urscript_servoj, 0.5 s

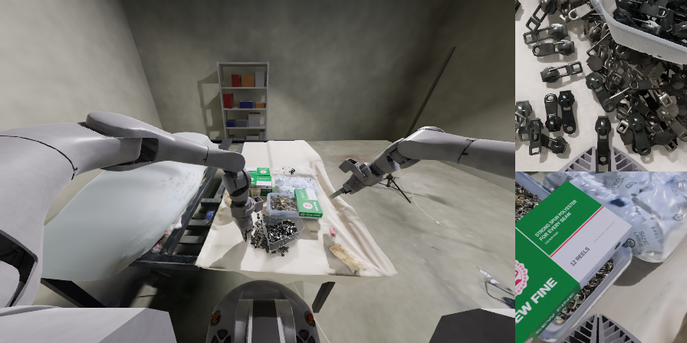R joints 10 -78 -84 -97 62 -54 30, 453 -350 145, 39 29 -87, 59 -81 -1, 0. L joints -25 29 118 -95 -114 59 19, 308 80 15, 4 -5 -100, -81 -59 0, 8. Base. Camera -119 25 621, 87 0 -50, 0 -100 0
servoj([0.1780, -1.3621, -1.4702, -1.6940, 1.0843, -0.9369, 0.5182]) # right
rq_move(255) # right
servoj([-0.4359, 0.5000, 2.0523, -1.6552, -1.9892, 1.0367, 0.3398]) # left
rq_move(238) # left
set_base([0.000, 0.000, 0.0000])

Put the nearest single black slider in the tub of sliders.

servoj([-0.4821, 0.5592, 2.0440, -1.7372, -2.0126, 1.0407, 0.3537]) # left
rq_move(255) # left
set_base([0.000, 0.000, -0.0004])
